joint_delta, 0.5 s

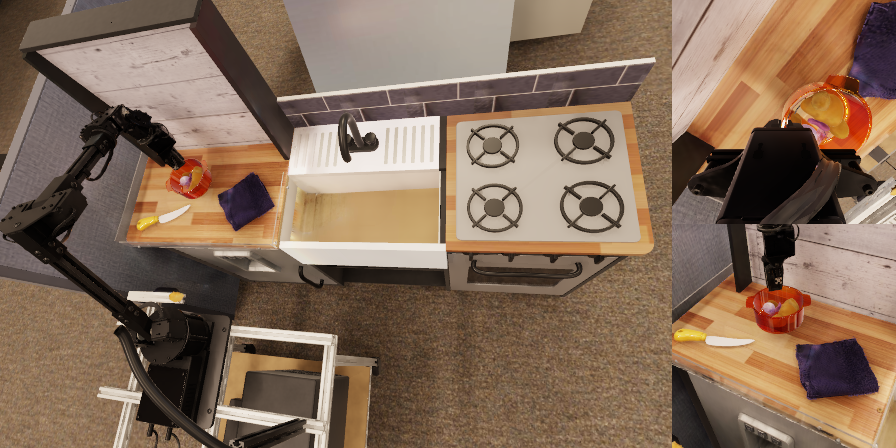R joints 14 24 0 -2 69 63, 360 79 76, -6 -6 -100, -76 -64 8, 6. Camera -1 -501 700, 31 30 -90, 10 -96 -28

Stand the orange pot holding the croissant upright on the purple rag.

R397430609494447402494
